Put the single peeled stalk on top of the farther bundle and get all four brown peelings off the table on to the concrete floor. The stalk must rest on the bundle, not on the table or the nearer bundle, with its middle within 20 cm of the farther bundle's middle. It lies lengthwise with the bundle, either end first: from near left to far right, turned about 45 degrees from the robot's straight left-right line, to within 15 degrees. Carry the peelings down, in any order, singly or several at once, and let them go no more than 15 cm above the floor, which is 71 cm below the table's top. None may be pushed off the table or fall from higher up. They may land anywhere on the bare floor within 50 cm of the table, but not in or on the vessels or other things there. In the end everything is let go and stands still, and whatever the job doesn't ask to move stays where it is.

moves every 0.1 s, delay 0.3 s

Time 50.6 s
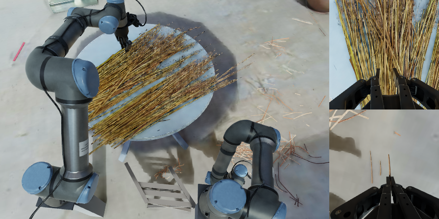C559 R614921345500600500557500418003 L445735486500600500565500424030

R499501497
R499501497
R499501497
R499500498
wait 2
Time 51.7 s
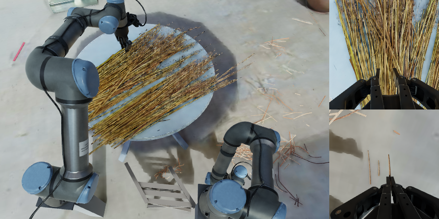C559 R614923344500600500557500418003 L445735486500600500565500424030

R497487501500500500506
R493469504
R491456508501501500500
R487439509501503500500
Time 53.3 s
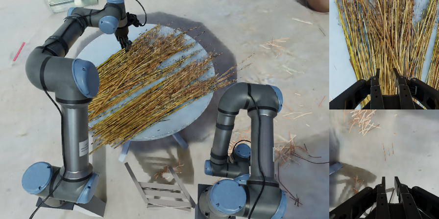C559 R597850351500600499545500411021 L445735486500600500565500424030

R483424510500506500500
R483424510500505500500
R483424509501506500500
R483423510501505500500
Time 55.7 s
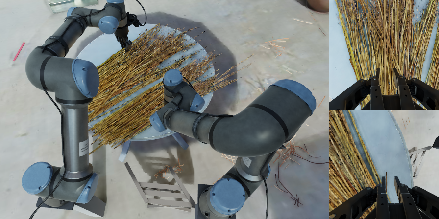C559 R508759393500600500521500402021 L445735486500600500565500424030

hold
R500507500500501500491
R499514500500501500492
R499526499500501500493
R498532499
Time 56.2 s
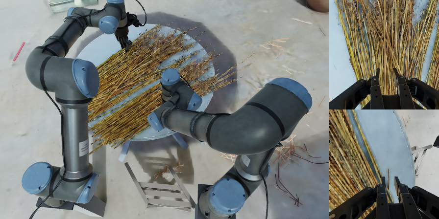C559 R506760394500600500521500402021 L445735486500600500565500424030

R499526499
R499515499
R500506499
R500504499
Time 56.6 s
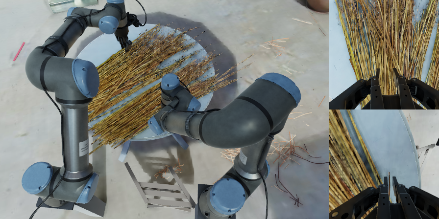C559 R505769394500600500520500402013 L445735486500600500565500424030

hold
hold
hold
hold
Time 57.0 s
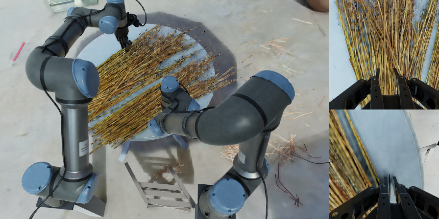C559 R505771394500600500520500402013 L445735486500600500565500424030

hold
R501500500
R500500500
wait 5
R500500501500500500487
R500500501500500500487
R500500500500500500488
hold
R500497500
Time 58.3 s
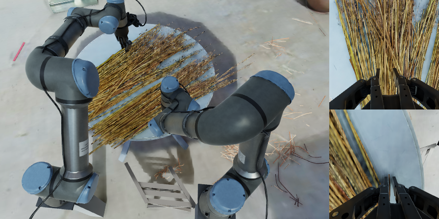C559 R505771394500600500520500402007 L445735486500600500565500424030

R500494500
R500487500
R500483501
R500482501
R500485501
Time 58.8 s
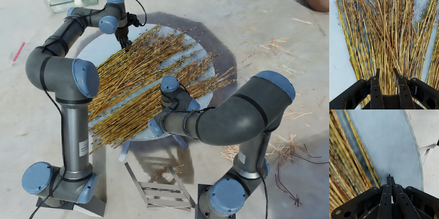C559 R505770394500600499520499402002 L445735486500600500565500424030

R499491500
R499496500
hold
hold
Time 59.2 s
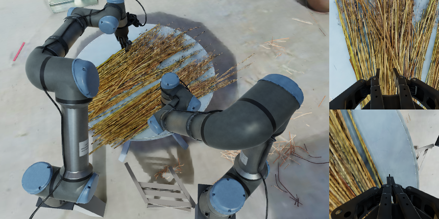C559 R505765394500600500520500402002 L445735486500600500565500424030

R506499497
R513499494
R531498485
R543498479500499500498
R560497470501498500498
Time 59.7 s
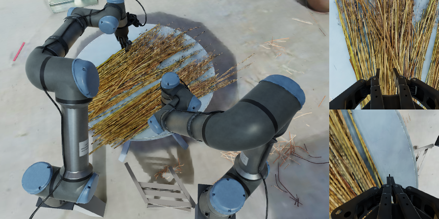C559 R506764393500600500520500402002 L445735486500600500565500424030

R567497467501497500498
R573496464500497500498
R573497465500496500498
R572501464500496500498
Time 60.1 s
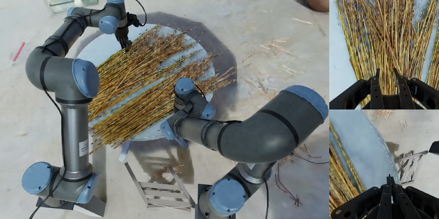C559 R523764385500600500522500402002 L445735486500600500565500424030

R572505464500496500498
R569518465500496500498
R566528466500496500498
R557546470500496500498
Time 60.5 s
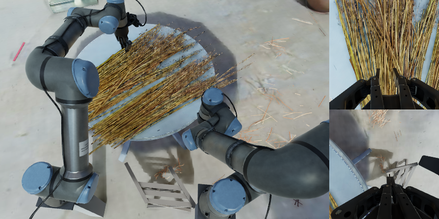C559 R550763372500600500527500404002 L445735486500600500565500424030

R551555474499496500498
R540568479499495500498
R532572483499495500498
R525577485499495500498
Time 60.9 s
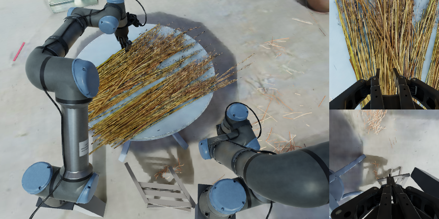C559 R573775360500600501531501405002 L445735486500600500565500424030

R523578486499495500498
R522578487500495500498
R522578488500495500498
R522578487500496500498
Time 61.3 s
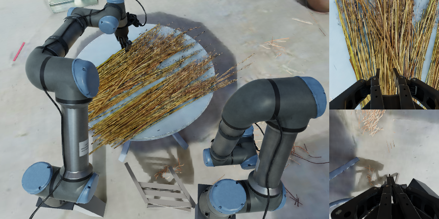C559 R585801355500600500537500407002 L445735486500600500565500424030

R522578487499495500498
R521578487499495500498
R522578488499495500498
R522578488500496500498
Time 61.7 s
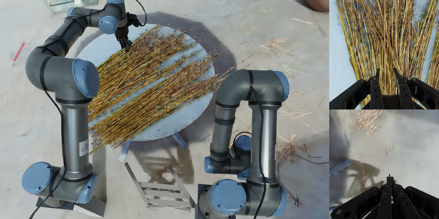C559 R593830351500600501543501410002 L445735486500600500565500424030

R522578487500496500498
R521578487500496500498
R521578487500496500498
R521578487499496500498
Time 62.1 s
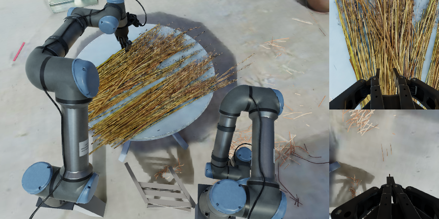C559 R601858347500600500548500412002 L445735486500600500565500424030

R521578487499496500498
R521578487499497500498
R521577487500497500498
R519569487
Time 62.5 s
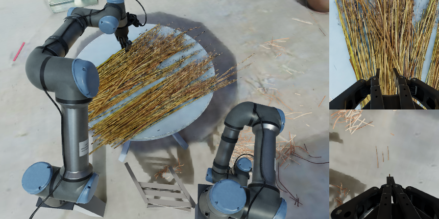C559 R609887343500600500553500415002 L445735486500600500565500424030

R516561489500498501498
R511543492
R507529494
R502512496
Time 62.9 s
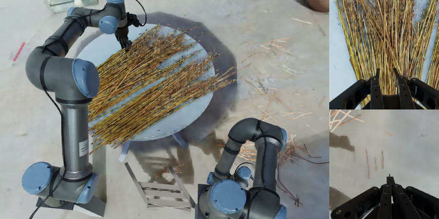C559 R616914339500600500555500417002 L445735486500600500565500424030

R500506497
R499501498
R499501498
R499501499
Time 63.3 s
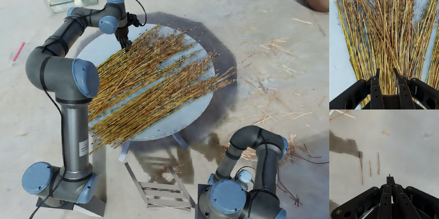C559 R619923337500600500556500417002 L445735486500600500565500424030

R499501499
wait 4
R500500500500500500519
R500500500500500500519
R500494500500500500518
R500487500500500500506
R500469500
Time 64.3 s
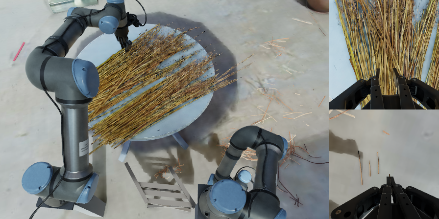C559 R619924337500600500556500417008 L445735486500600500565500424030

R501456502
R501447502
R502448503
R501461503
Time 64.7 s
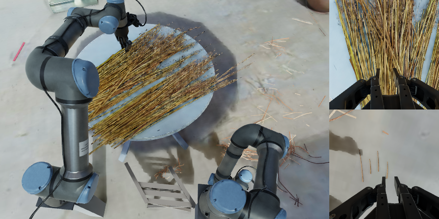C559 R618917336499600500556500417021 L445735486500600500565500424030

R502473503
R501488502
R501494502
R501499501
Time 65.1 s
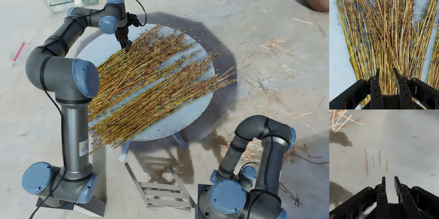C559 R619901336499600500556500417021 L445735486500600500565500424030

hold
hold
hold
hold
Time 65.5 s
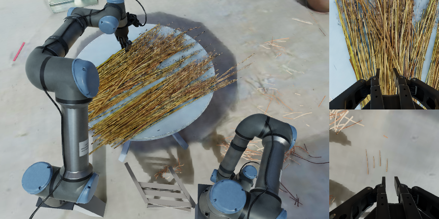C559 R619899337499600500556500417021 L445735486500600500565500424030

hold
hold
hold
hold
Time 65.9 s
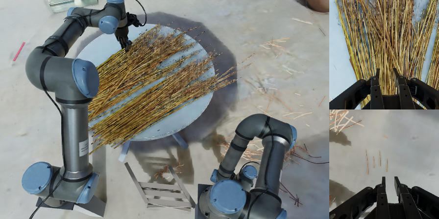C559 R619899337499600500556500417021 L445735486500600500565500424030

hold
hold
hold
hold
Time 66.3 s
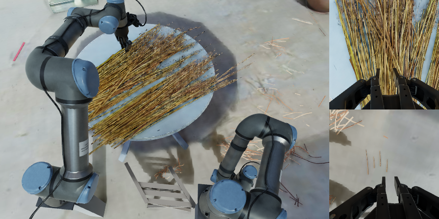C559 R619899337500600500556500417021 L445735486500600500565500424030

hold
hold
hold
hold
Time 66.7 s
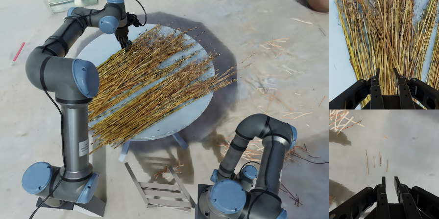C559 R619899337500600500556500417021 L445735486500600500565500424030

done
